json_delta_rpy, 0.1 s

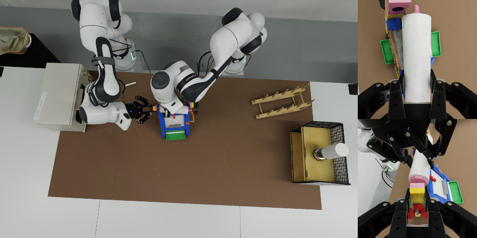R 509 -102 322, -32 74 -60, 93 12 -35, 25. L 504 -21 306, 0 7 -100, 100 -3 0, 43. Camera 875 42 1449, -27 -1 -96, -4 100 0

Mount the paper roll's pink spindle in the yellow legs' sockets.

{"right": {"grip": 0.00}, "left": {"position": {"x": 0.0, "y": -1.9, "z": 0.1}, "rotation": {"roll": 0.1, "pitch": -0.2, "yaw": 0.2}, "grip": 0.02}}
